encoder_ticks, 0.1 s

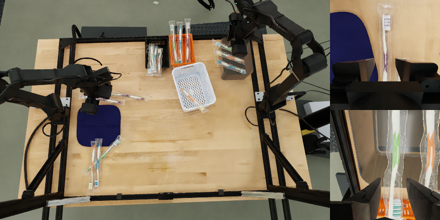R joints -66 94 70 -58 -12 115, 280 -297 111, 6 24 -97, -100 1 -6, 27. L joints 22 75 36 -52 0 32, 67 297 37, 0 0 -100, 99 -17 0, 39. Camera -270 3 1027, 26 -1 -96, -3 -100 0
1293,3119,2845,1393,1912,3351,27,2301,2897,2457,1462,2045,2407,39

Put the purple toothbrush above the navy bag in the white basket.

1353,3089,2904,1318,2030,3404,26,2301,2921,2427,1514,2044,2408,39
